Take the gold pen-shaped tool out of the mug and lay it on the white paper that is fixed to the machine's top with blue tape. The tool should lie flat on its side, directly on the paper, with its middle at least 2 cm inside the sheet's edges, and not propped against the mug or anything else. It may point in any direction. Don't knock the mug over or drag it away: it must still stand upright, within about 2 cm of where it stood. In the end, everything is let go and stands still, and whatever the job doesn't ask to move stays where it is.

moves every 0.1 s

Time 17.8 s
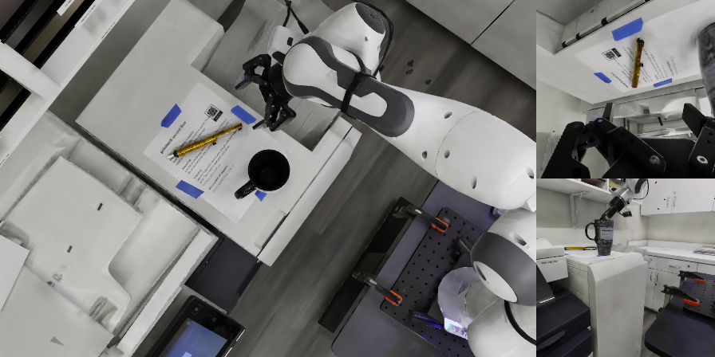C584 R485783320437573474539500408088e589679253

R498502500
R499502500
R499502500
hold
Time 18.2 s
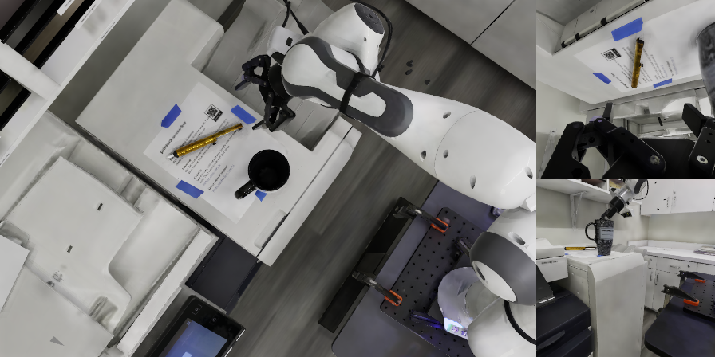C584 R485784319437573473539500408088e589679254

hold
hold
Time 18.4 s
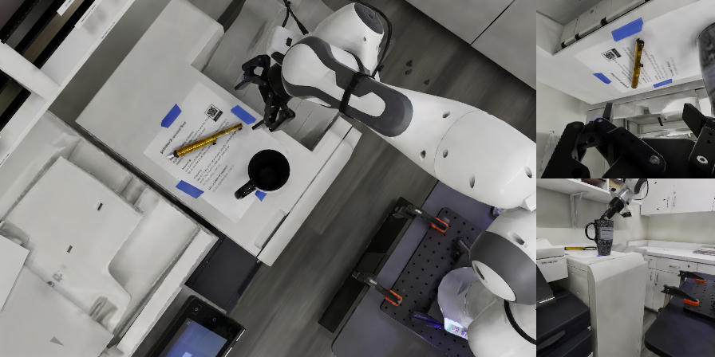C584 R485784320437573473539500408088e589679254

hold
hold
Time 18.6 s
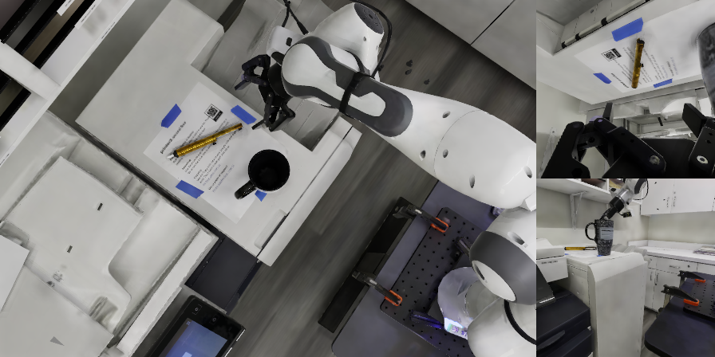C584 R485784320437573473539500408088e589679254

hold
hold
